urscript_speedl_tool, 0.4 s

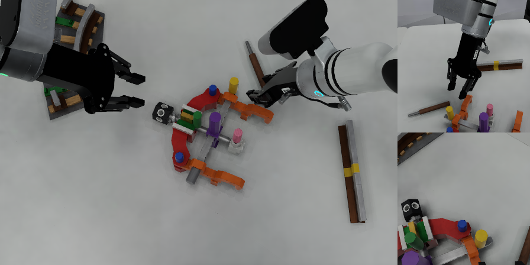R 107 689 342, -38 87 33, 70 4 71, 34. L -88 557 273, 71 70 6, 0 8 -100, 28. Camera 790, 0 93 35, 100 0 0

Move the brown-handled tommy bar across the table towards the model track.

speedl(in_tool([-0.048, 0.029, -0.009, -0.36, -0.04, 0.58]), a=5) # right
rq_move(114) # right
speedl(in_tool([0.000, -0.001, 0.000, 0.00, 0.00, 0.00]), a=5) # left
rq_move(149) # left
